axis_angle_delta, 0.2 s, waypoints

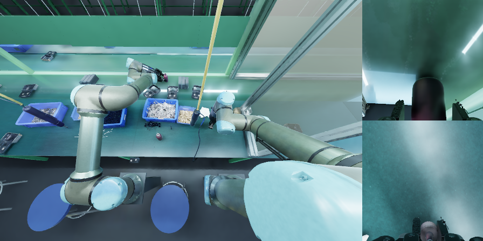R 399 -202 40, 0 0 -100, -92 38 0, 19. L 868 162 41, 14 -81 -58, 98 17 0, 54. Camera 75 4 756, 45 1 -89, 1 -100 0

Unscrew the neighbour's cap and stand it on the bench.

right position: -0.4 -0.1 -2.1; rotation: -0.43 0.90 -0.08 0.3; gripper: 0.4
left position: 0.0 0.2 0.0; gripper: 5.4
